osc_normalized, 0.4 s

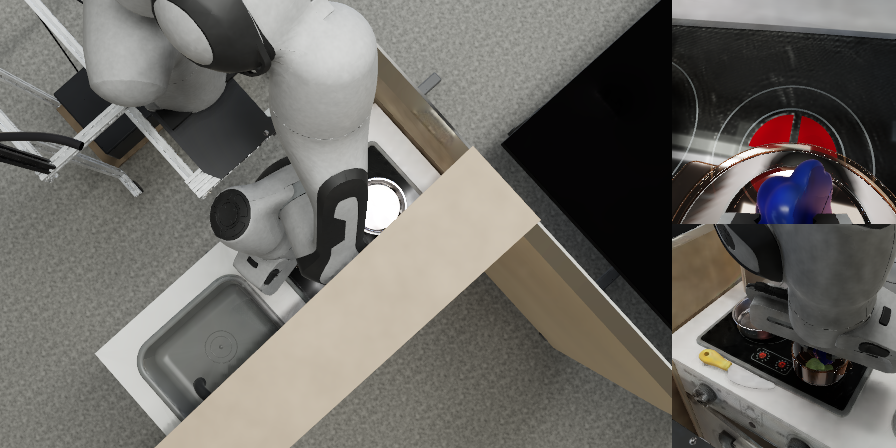R 368 -41 34, 32 16 -93, 19 -98 -11, 20. Camera 418 -10 1217, -4 2 -100, 67 74 -1

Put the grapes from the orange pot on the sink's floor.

[-0.001, 0.002, 0.008, 0.000, 0.000, 0.000, 1.00]
